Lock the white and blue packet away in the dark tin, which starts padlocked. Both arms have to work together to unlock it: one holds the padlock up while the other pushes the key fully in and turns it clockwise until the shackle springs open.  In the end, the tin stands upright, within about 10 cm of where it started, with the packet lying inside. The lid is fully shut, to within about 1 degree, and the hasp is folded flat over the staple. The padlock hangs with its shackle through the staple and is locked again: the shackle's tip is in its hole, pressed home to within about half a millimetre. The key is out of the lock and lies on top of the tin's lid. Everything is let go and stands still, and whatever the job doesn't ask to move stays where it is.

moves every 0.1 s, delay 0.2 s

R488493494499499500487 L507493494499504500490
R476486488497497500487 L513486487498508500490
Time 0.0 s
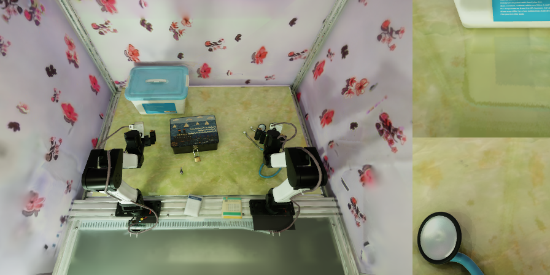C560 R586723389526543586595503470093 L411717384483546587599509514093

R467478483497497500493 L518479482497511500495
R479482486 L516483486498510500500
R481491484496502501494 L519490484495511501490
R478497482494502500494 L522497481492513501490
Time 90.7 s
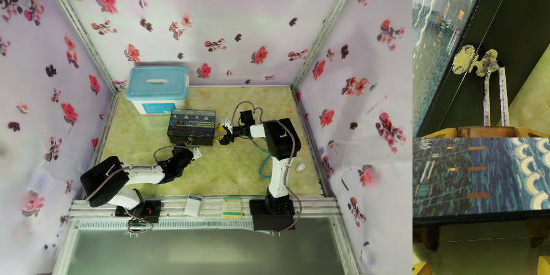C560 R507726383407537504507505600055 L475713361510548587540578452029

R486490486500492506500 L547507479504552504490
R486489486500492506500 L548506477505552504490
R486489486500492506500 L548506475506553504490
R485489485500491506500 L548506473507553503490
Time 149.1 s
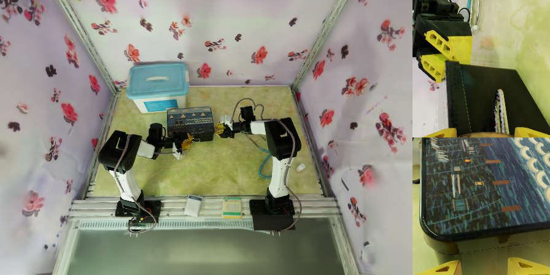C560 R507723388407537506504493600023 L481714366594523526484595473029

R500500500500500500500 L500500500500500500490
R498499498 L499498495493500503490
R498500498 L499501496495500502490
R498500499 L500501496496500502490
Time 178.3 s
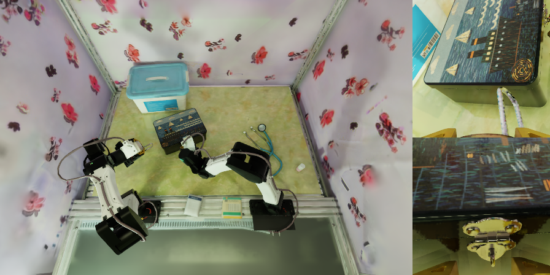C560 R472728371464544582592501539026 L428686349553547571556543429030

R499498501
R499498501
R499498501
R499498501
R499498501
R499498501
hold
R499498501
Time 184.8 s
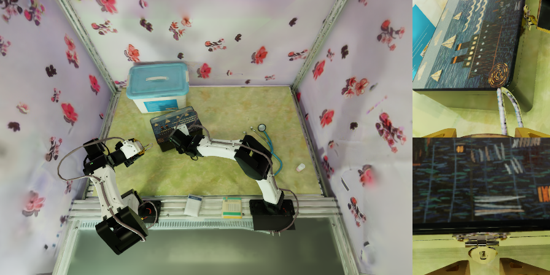C560 R469724371472577558592503540013 L428686349553547571556543429030

R512489491498502497500
R511484494506502501500
R510476497513502504500
R510464502518502506500
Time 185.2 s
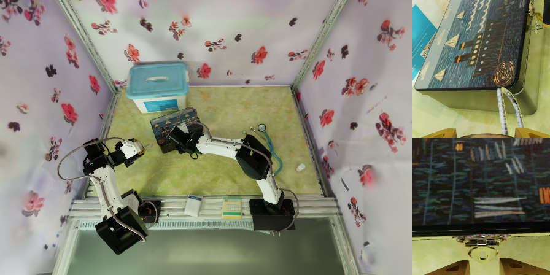C560 R470723368475582552592503540014 L428686349553547571556543429030

R504449508522502508500
R499437514525502510500
R496429520527502512500
R494426523527502512500
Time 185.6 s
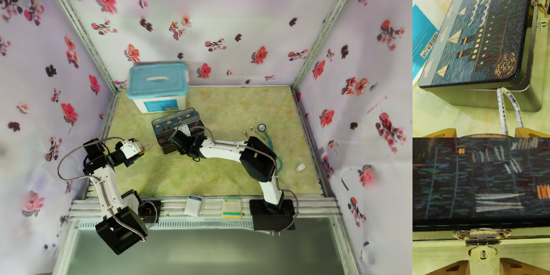C560 R471719369472574561592501540013 L428686349553547571556543429030

R492425528526502512500
R491423532525502512500
R489420539524502512500
R491429532519502512500
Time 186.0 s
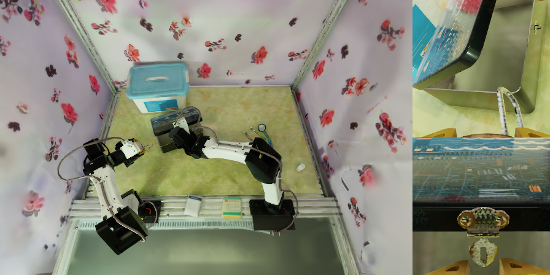C560 R467705376466558574591500542014 L428686349553547571556543429030

R490432536518503512500
R488446538512503508500
R484449544509503506500
R485458541506502504500
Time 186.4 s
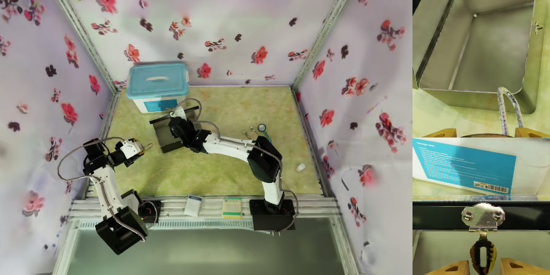C560 R463689385462543582591500542014 L428686349553547571556543429030

R491472529503501501500
R494482519
R495484513
R496485510
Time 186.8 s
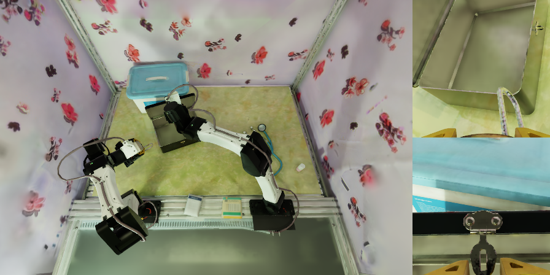C560 R458680398463537585592501539014 L428686349553547571556543429030

R497485509
R498486509
R498486509
R498486509
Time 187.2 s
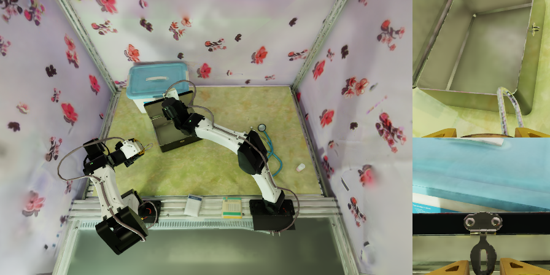C560 R456679402463538585592500539014 L428686349553547571556543429030

R498486509
R498486507501499503500
R499486505501499503500
R500486503501499503500
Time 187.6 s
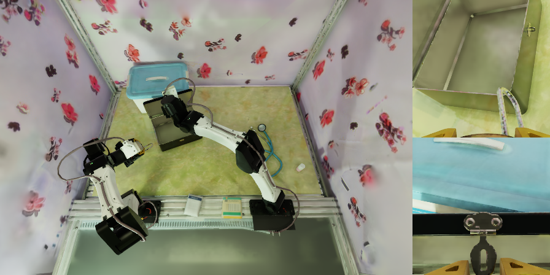C560 R455678404463538585592500540014 L428686349553547571556543429030

R500486503501499503500
R500486503501499503500
R500487503502500503500
R500487502502500503500
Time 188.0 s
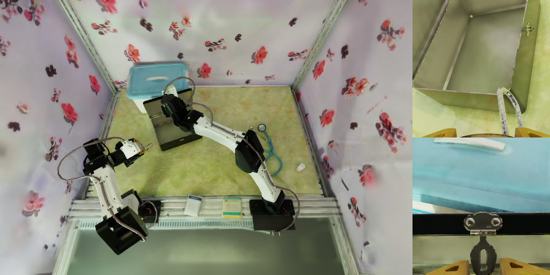C560 R455678405463538585592500540014 L428686349553547571556543429030

R500486502502500503500
R500487502502500503500
R500487502502500503500
R500487502502500503500
R500487502502500503500
R500487502502500503500
R500487502502500503500
R500488502502500503500
R501490502
R500492501
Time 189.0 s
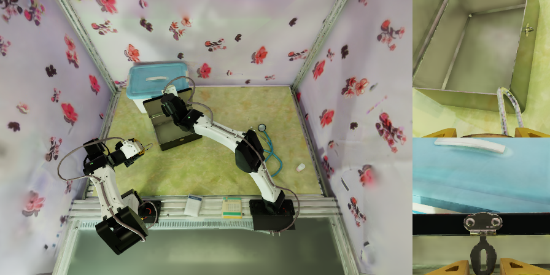C560 R455678405463538585592500540014 L428686349553547571556543429030

R500492501
R500492500
R500492500
R500492500
R500492500
R500492500
R500492500
R500492500
R499493500
R500493500
R500492500
R500493500
R499495499501500501516
R498497498500499501516
R499500498500499500509
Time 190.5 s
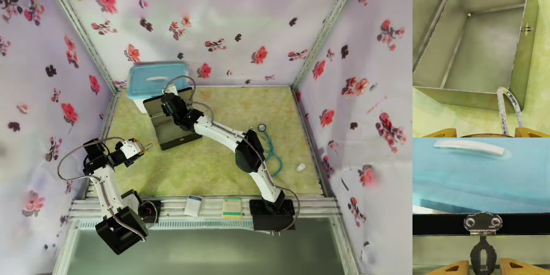C560 R455677405463537585592501540017 L428686349553547571556543429030

R501508497498499497500
R506511483497496495500
R511512469497493493500
R514515458497488491500
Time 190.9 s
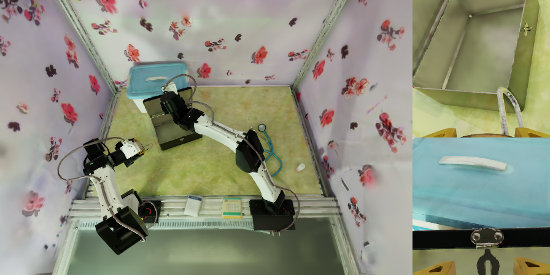C560 R454673406461533586592503540029 L428686349553547571556543429030

R514510454498484491500
R508509453499478491509
R504514454499475490509
R503521455499472488510
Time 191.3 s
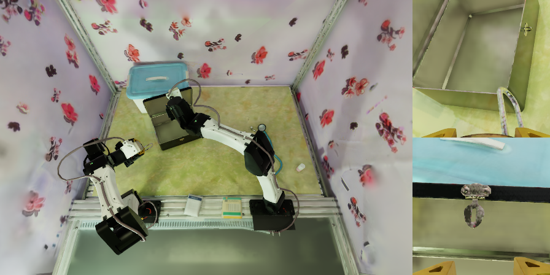C560 R459676399459537583589498545029 L428686349553547571556543429030

R503526456499471487505
R505527455498471486508
R506526455498471486506
R509525456498471487508
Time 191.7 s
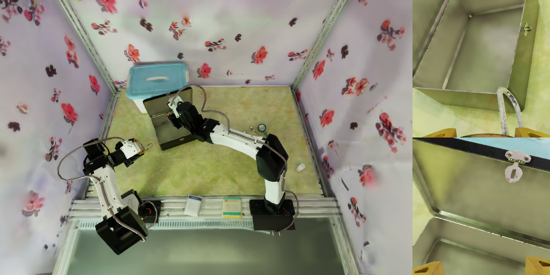C560 R460678387442540571574490567043 L428686349553547571556543429030

R511528456498471486505
R513531454498471486508
R513533452497470485506
R515536451496470484508
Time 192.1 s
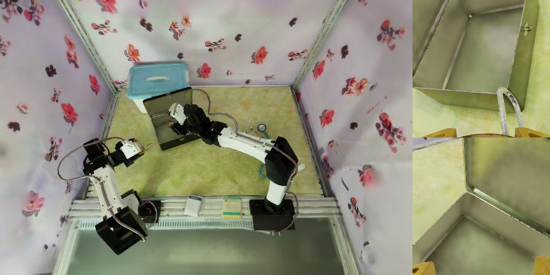C560 R461680377429544555554483582053 L428686349553547571556543429030

R516538450495470483506
R518541448494471482508
R520543446494470481506
R522544445494470480508
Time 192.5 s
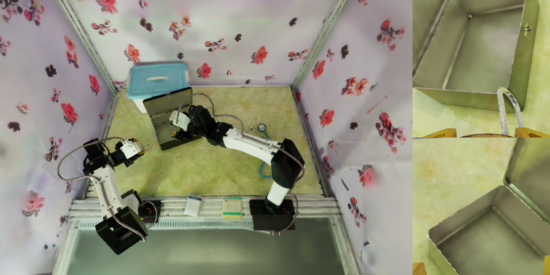C560 R461681369422547540533476591061 L428686349553547571556543429030

R524544445493470480506
R525544444493471480508
R526542444492471481505
R527539443492471481508
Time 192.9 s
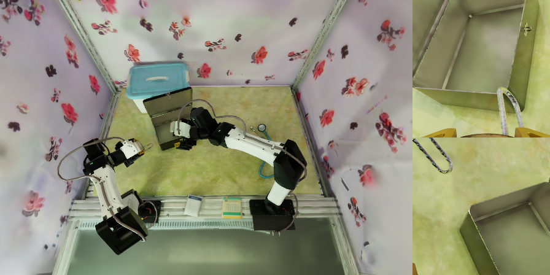C560 R463687357420557519502471596073 L428686349553547571556543429030

R527536442492470482506
R527533442492470482508
R526531442493470482506
R525532441492470482506
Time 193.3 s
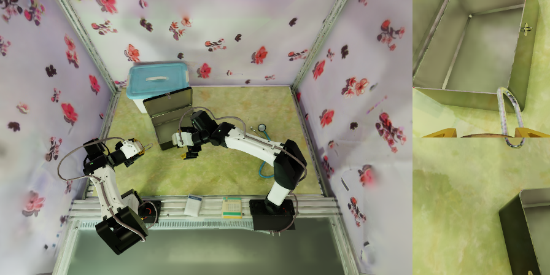C560 R467694347425566501476471593082 L428686349553547571556543429030

R525538438491469480500
R527545438490469479500
R530550437489470478500
R529542448489478481500
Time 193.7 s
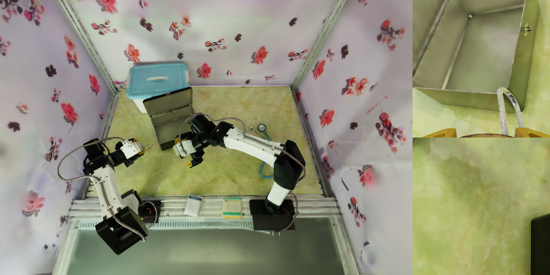C560 R469696337433573487451469582089 L428686349553547571556543429030

R530539448489478481500
R531539447489477480500
R533544441489474478500
R535544439489473477500
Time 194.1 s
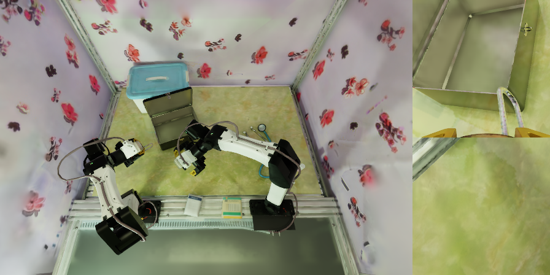C560 R472704327444579476432473569089 L428686349553547571556543429030

R537540442490474477500
R537535448490477478500
R537531454491480479500
R536525464491486481500
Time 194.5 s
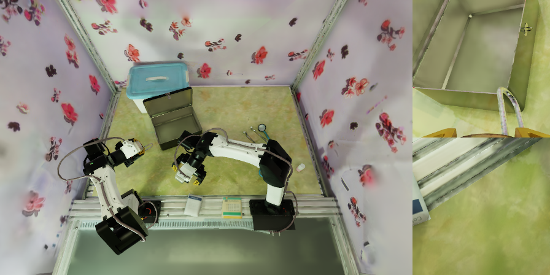C560 R473712317457583465417479552089 L428686349553547571556543429030

R536523467492489481500
R535522469492490481500
R535523469492490480500
R536523470492491479500
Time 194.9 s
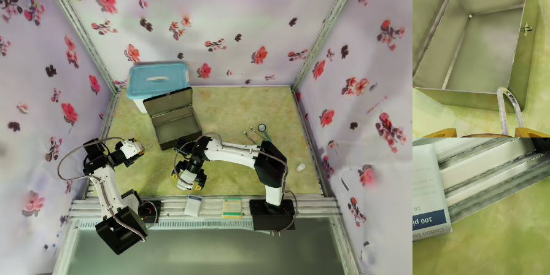C560 R475716310467585460409482538089 L428686349553547571556543429030

R536521472492492479500
R536520472492493480500
R536518474492494481500
R536518475492495480500
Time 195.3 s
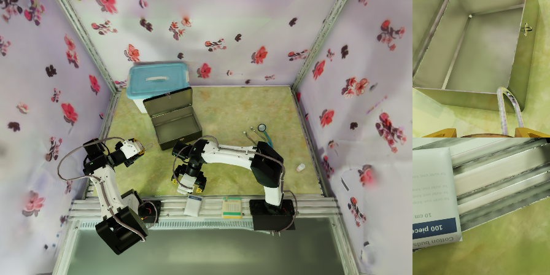C560 R475718307472587459406485532089 L428686349553547571556543429030

R537518476492495480500
R537518476492496480500
R536516477492496481500
R536515478492497481500
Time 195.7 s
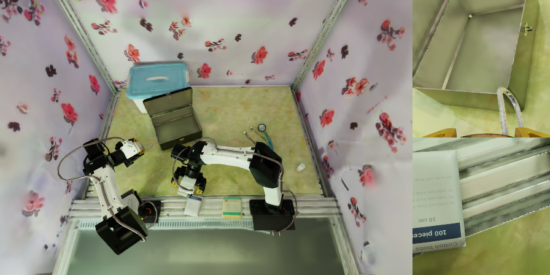C560 R476720305474587458405485528089 L428686349553547571556543429030

R536515479492497481500
R536515479492498481500
R536515479491498481500
R536515478491498480500
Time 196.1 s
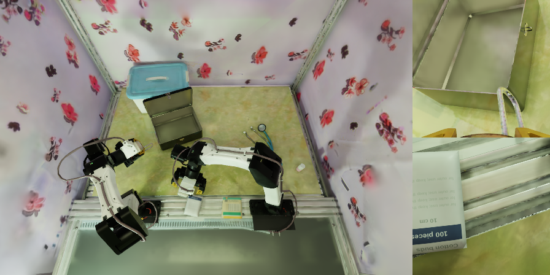C560 R476720305475587458405485527089 L428686349553547571556543429030

R536514479491498481500
R536514479491498481500
R535514479491498481500
R535514479491498481500
R535514479491498481500
R535514479492498481500
R535513479492498481500
R533512480492498482500
R532510482492499483500
R531509483493499484500
R531509483493499484500
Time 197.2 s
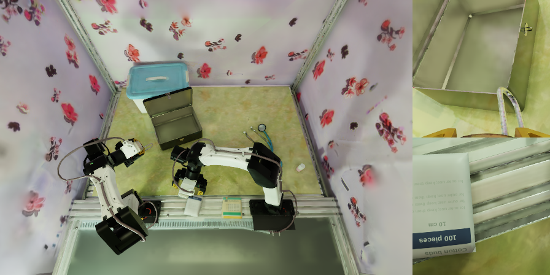C560 R477721303478588457404488526089 L428686349553547571556543429030

R531509484493499484500
R531509484493499484500
R531509484493499484500
R530508484493499485500
R530509484493499485500
R529508484493499485500
R528508485493499486500
R528508485493499486500
